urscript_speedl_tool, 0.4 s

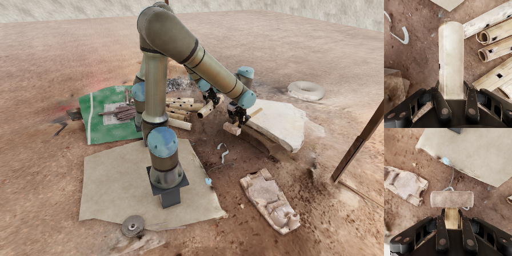R 248 657 891, 0 100 0, -69 0 72, 33. L 140 761 1275, 3 100 8, -78 -2 63, 58. Camera 732, 0 60 80, 100 0 0

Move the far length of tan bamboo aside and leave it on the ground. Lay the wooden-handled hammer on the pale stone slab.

speedl(in_tool([-0.248, -0.104, -0.014, 0.00, 0.00, -0.84]), a=5) # right
rq_move(254) # right
speedl(in_tool([-0.240, 0.012, 0.033, -0.10, -0.14, -1.17]), a=5) # left
rq_move(204) # left
